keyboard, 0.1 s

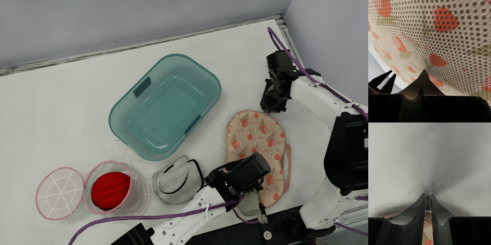R 292 774 319, 16 96 24, 94 -7 -33, 9. L 203 754 130, 54 81 24, -79 58 -18, 0. Camera 792, 0 94 33, 100 0 0

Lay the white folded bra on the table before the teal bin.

R> a12 w1 q5 x9
